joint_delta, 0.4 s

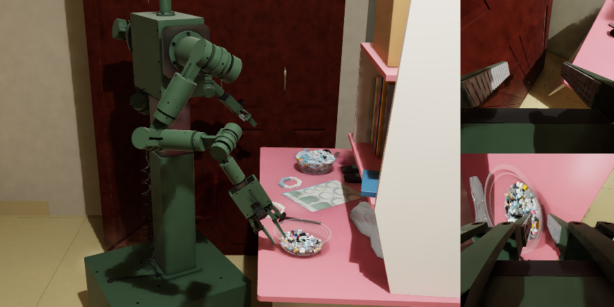R joints 60 -98 149 119 42 -71 -131, 110 -699 51, 50 -15 -85, -82 24 -52, 29. L joints -75 -113 129 -109 51 70 -27, 568 240 103, 71 4 -70, 1 -100 -4, 85. Torso joints 221. Base. Head -49 46. Camera -734 -1943 869, 45 82 -34, 88 -48 0

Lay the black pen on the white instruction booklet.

R457507510553530466518501 B500500500
